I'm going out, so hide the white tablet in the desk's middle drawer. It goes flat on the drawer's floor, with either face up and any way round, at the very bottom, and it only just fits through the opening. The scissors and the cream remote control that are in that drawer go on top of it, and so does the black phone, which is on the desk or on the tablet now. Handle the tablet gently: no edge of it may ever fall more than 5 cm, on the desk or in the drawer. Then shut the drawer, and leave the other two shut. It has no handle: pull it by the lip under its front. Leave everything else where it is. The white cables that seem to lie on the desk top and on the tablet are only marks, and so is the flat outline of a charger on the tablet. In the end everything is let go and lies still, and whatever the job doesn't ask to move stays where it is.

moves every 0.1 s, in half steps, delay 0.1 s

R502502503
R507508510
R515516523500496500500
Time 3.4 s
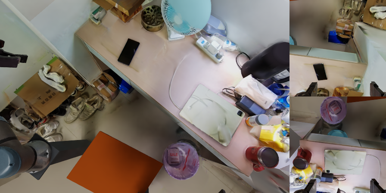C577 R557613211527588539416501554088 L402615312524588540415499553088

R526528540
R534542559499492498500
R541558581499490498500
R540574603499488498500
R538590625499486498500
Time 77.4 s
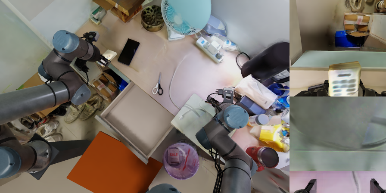C577 R597713287524593529424500565087 L447700347521594526424499565048

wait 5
R498498497501504502500
R495492489508512502500
R491484475518524505500
R484474458529538508500
R475464440541552512500
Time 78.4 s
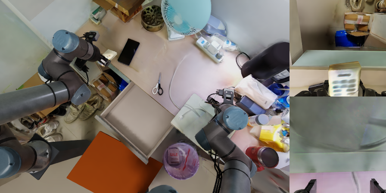C577 R596712285525592531428496569087 L448700347522594526424500565048

R464454426551564517500
R451444413559570521500
R437434403566576524500
R425428396570576526500
R415422395571574528500
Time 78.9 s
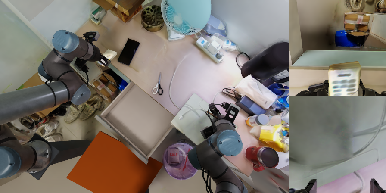C577 R591706275529584545453472584087 L448700347522594526424500565048

R408422398569568529500
R405424404565562530500
R408432414558552527500
R420442428549542523500
R437456448537530517500
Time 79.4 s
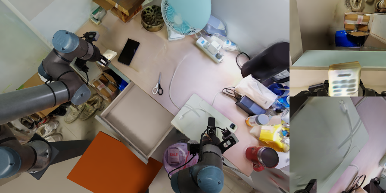C577 R578695260537571560489439578087 L448700347522594526424500565048

R458472465524520511500
R475482480513510506500
R488490489507506503500
R494496494
R498498497
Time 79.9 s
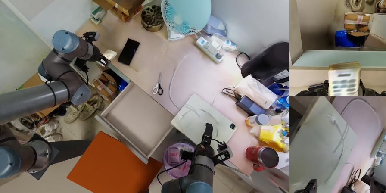C577 R571690255539565565500429571087 L448700347522594526424500565048

hold
hold
R501502497
R500510496504504502500
R499524491507508503500
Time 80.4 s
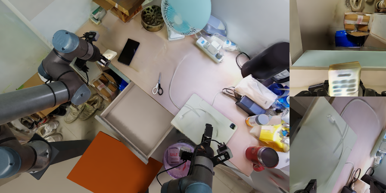C577 R571690254540565565501429570087 L448700347522594526424500565048

R496538486512514507500
R492550481515520509500
R485558474521526510500
R479562468524530511500
R472560461526532511500
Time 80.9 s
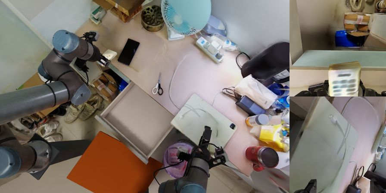C577 R570696252543561566510424564087 L448700347522594526424500565048

R466554455528532513500
R461546451529532512500
R458536451529530512500
R458526453526528511500
R459516460524524511500
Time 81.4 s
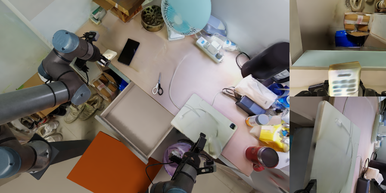C577 R565704245551554567524416549087 L448700347522594526424500565048

R465510465520520509500
R474506474516514506500
R482504483510510505500
R489504490507506503500
R494504494
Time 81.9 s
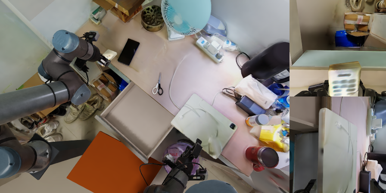C577 R561704241555550567531413539087 L448700347522594526424500565048

R498504497
hold
hold
hold
hold
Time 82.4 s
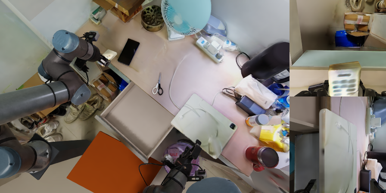C577 R560705240555550567532413538087 L448700347522594526424500565048

hold
hold
R501498502
hold
R502498503
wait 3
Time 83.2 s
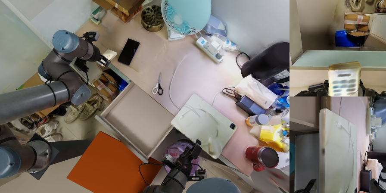C577 R561705240555550567532413538087 L448700347522594526424500565048

hold
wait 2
R500512500500500500465
R500524500500500500465
R501536502500500500465
R502544503
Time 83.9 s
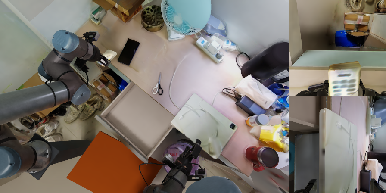C577 R561706241555550567532413538071 L448700347522594526424500565048

R502546503500500500481
R502546503
R501538502
R505534504
R507530507
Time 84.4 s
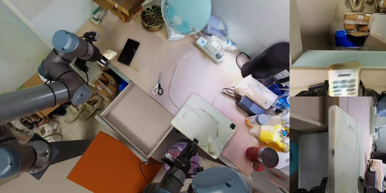C577 R561713241555550567532413538052 L448700347522594526424500565048

R509528511
R509522511
R510518512
R510516512
R510516512
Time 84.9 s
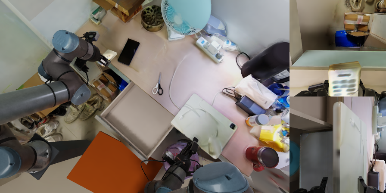C577 R563716243555549567531413538052 L448700347522594526424500565048

R510514512
R510514512
R509512511
R508512512
R507510510
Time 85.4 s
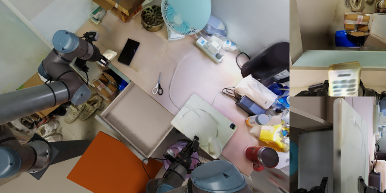C577 R564717245555549567531413538052 L448700347522594526424500565048

R505510508
R505508508
R506508506
R506508506
R506508506
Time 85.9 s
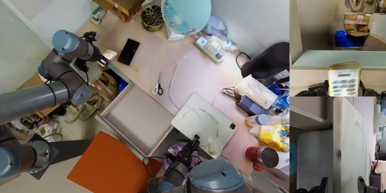C577 R565718246555549567531413538052 L448700347522594526424500565048

R503508505
R503508505
R503506505
R503506505
R503506505
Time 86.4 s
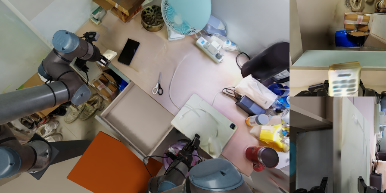C577 R566719247555549567531413538052 L448700347522594526424500565048

R503506505
R503506505
R505506504
R502506503
R501506502
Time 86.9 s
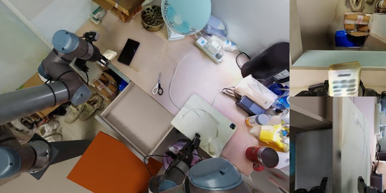C577 R567719248555549567531413538052 L448700347522594526424500565048

R500504500
hold
hold
R500490500498500501460
R501478502498500501460
R501466502500500500460
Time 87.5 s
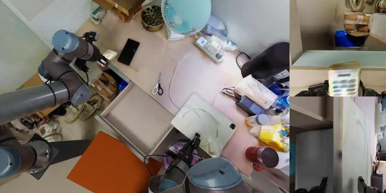C577 R567720248555550567532413538052 L448700347522594526424500565048

R501456502
R501450502500500500463
R501452502500500500470
R502452503500500500471
R503452505500500500471
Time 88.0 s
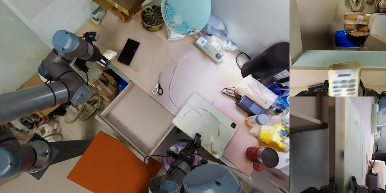C577 R567713248555550567532413538028 L448700347522594526424500565048

R504450507500500500473
R505450508500500500473
R505448508500500500475
R505448508500500500476
R508450509500500500476
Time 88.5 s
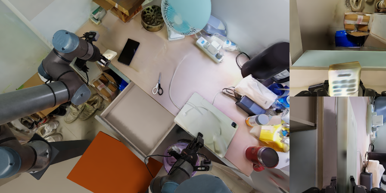C577 R568706249555550567532413539023 L448700347522594526424500565048

R509450511500500500477
R510452512500500500478
R511452514500500500479
R513450516502500499480
R511456514
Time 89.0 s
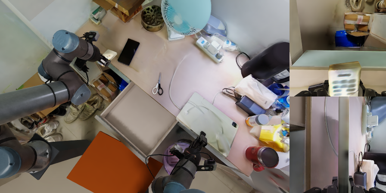C577 R569699251555550567532414539019 L448700347522594526424500565048

R509454511
R504452507
R503450505
R502446503
R501452502
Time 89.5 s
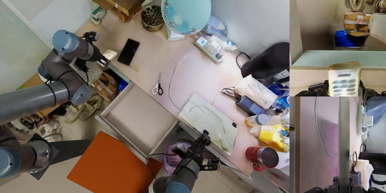C577 R570693252555550567532414538017 L448700347522594526424500565048

R500452500
R500452500
R500450500
R500448500
R500452500
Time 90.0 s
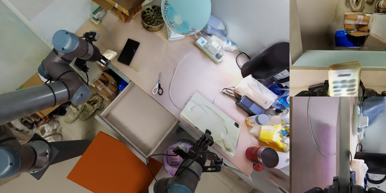C577 R570686252555550567532413538017 L448700347522594526424500565048

R500464500
R500474500
R500484500
R501488502
R501492502
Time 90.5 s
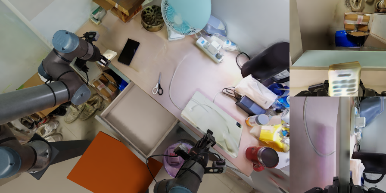C577 R570683252555550567532414538017 L448700347522594526424500565048

R501492502
R501494502
R500496500
hold
hold
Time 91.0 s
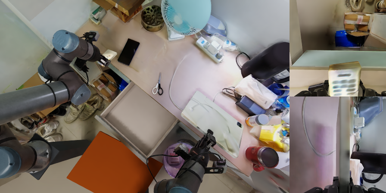C577 R570682252555550567532413538017 L448700347522594526424500565048

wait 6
R493502504498500501490
R472500516497500507490
R439498530496500512490
R396494546492500517490
R355488556490500521490
R315482556486500523490
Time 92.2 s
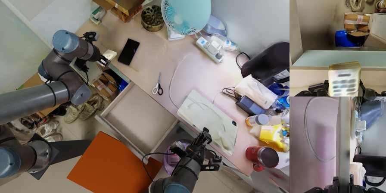C577 R564682255553553566535415540017 L448700347522594526424500565048

R280474547484502523490
R257464529483502521490
R244454506482502516490
R301460495485502510490
R306452476486502504490
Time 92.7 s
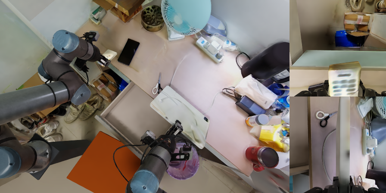C577 R528678262546565560546424547017 L448700347522594526424500565048

R316446459488500500490
R318438444489500498490
R332436435492500495490
R359440437494500494490
R397452448496500493490
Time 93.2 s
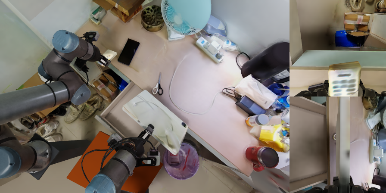C577 R502670255546569556546427551017 L448700347522594526424500565048

R434466464
R463478479
R481486489
R490490495
R496494498
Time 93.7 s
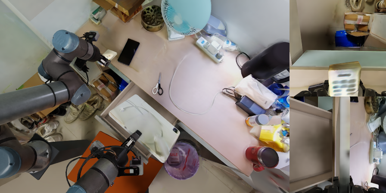C577 R493666250548568555544427552017 L448700347522594526424500565048

hold
hold
R504500502
R504502502
R504502502
hold
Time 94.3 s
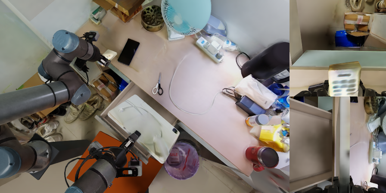C577 R493666250548568555544427552017 L448700347522594526424500565048

hold
hold
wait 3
R499508506
R495524522
R492550546502500499490
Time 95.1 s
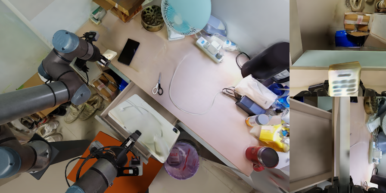C577 R493666250548568555544427552017 L448700347522594526424500565048

R488582570
R484612589503500498490
R480640594505500497490
R477660589
R477664575
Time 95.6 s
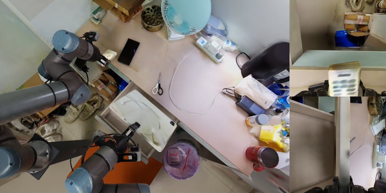C577 R492679260548567556544426551017 L448700347522594526424500565048

R478654557505500497490
R482622538
R488582522
R493548512
R497524507
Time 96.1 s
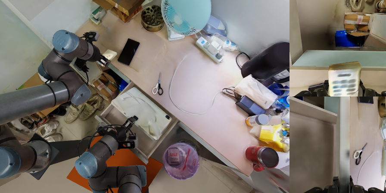C577 R489700268549566557543425550017 L448700347522594526424500565048

R499510506
R498504504
hold
hold
hold
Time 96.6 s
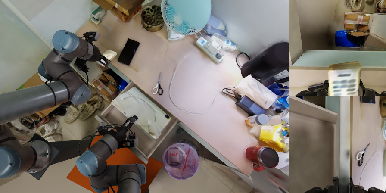C577 R488702269549565557542424550017 L448700347522594526424500565048

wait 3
R508506505
R513514513
R519524519502500499490
R522530524
R525534524503500498490
R526536526
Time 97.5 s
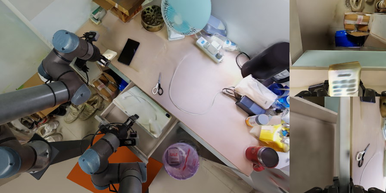C577 R490704271550565558542424549017 L448700347522594526424500565048

R526536526503500498490
R522532524
R522532524503500498490
R522532524
R525532524502500496490
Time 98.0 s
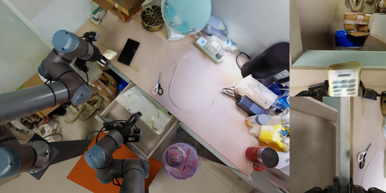C577 R494709275550563559541423548017 L448700347522594526424500565048

R525534524504500495490
R526536526
R526536526
R526536526503500498490
R521532522
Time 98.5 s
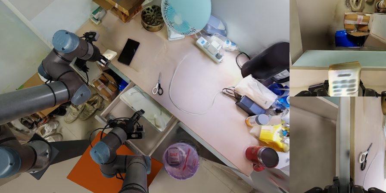C577 R497714279552561560540421547017 L448700347522594526424500565048

R521532522503500498490
R521532522
R524534522503500498490
R525536524
R523532521
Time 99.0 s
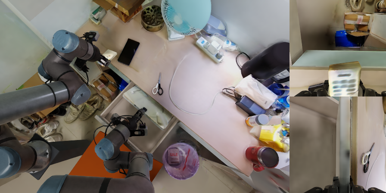C577 R500718282552560561539420545017 L448700347522594526424500565048

R511534510
R501536497497500502490
R492538488495500503490
R485542481492500505490
R482546476490498507490
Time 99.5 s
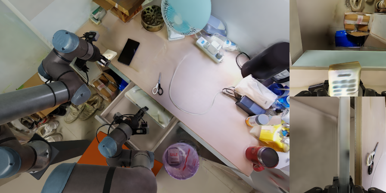C577 R502723284552560561539420545017 L448700347522594526424500565048

R480548473490498507490
R480550473488498508490
R480552473489500509482
R481552474489500509481
R482552476489500509480
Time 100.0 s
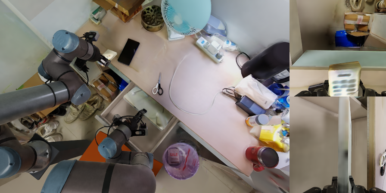C577 R499729280549564558542424549021 L448700347522594526424500565048

R482550476488500508479
R483548478490500507478
R484542479490500507477
R488540482492500505476
R489538483492500505490
